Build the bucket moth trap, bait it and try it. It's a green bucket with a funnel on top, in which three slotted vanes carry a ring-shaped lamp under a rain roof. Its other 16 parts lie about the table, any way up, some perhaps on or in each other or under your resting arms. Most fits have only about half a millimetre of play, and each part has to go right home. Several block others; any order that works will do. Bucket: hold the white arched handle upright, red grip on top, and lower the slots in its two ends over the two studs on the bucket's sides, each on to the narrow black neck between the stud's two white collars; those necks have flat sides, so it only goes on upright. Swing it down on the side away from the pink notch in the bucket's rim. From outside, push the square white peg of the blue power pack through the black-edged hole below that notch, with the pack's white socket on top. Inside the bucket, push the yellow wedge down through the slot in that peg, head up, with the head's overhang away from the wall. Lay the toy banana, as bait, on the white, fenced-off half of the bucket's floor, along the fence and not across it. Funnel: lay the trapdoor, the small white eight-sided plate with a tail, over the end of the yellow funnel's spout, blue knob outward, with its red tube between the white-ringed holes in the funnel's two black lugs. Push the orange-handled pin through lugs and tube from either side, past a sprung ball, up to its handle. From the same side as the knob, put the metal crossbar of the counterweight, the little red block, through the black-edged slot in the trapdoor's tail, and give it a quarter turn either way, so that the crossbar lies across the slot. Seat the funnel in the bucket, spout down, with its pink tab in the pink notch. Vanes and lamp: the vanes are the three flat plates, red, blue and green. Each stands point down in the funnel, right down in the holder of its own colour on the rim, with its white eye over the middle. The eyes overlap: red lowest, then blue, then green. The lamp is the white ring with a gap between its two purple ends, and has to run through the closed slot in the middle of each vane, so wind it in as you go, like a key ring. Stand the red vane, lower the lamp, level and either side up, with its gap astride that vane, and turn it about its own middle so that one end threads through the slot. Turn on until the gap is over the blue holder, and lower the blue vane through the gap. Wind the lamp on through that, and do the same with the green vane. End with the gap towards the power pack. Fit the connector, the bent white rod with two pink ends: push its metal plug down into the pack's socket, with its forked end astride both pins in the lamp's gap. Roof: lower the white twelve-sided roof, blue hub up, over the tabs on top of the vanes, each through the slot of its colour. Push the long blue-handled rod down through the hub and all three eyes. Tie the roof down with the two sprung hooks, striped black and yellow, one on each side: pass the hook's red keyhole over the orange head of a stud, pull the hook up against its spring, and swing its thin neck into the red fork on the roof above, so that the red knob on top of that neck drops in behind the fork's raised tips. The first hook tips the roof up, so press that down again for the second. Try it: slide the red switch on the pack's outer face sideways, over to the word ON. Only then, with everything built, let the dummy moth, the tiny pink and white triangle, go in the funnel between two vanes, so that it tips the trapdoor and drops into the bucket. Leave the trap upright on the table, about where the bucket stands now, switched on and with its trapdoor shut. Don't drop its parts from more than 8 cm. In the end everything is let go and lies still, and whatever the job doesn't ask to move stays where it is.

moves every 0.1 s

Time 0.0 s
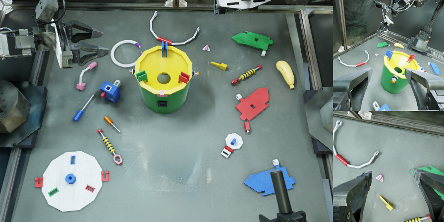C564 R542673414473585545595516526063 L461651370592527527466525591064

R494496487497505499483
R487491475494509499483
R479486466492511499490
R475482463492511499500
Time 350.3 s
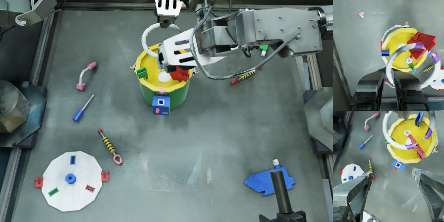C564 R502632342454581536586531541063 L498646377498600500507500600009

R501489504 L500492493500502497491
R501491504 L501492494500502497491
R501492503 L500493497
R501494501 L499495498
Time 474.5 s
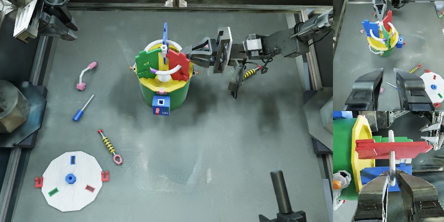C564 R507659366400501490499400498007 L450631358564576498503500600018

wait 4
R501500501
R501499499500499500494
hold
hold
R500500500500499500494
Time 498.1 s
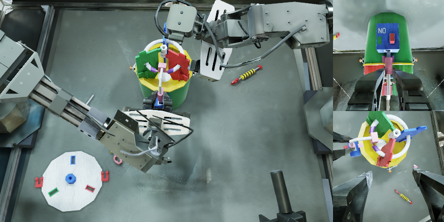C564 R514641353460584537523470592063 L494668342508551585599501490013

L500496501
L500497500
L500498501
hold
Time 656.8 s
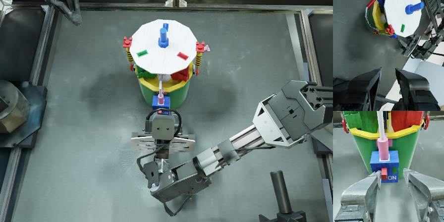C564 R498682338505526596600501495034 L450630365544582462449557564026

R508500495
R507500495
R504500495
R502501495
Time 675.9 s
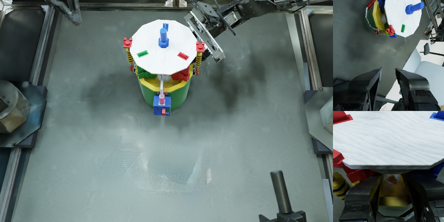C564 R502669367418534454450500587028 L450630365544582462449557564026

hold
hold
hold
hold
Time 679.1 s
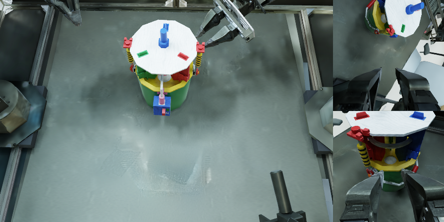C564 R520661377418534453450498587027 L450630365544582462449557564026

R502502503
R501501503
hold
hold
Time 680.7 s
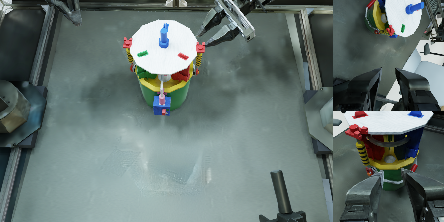C564 R521662377418534454451499587027 L450630365544582462449557564026

done
